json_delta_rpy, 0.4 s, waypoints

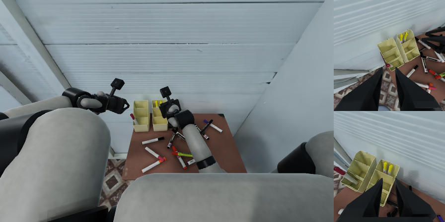R 574 73 177, 81 36 -46, 45 -89 11, 30. L 520 267 225, 64 -30 -71, -43 -90 0, 29. Base. Camera 63 58 654, 70 0 -72, 0 -100 0

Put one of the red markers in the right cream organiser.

{"right": {"position": {"x": -118.2, "y": -30.4, "z": -23.6}, "rotation": {"roll": -18.2, "pitch": 9.5, "yaw": 15.4}, "grip": 0.34}, "left": {"rotation": {"roll": 0.1, "pitch": -0.1, "yaw": 0.1}, "grip": 0.34}}
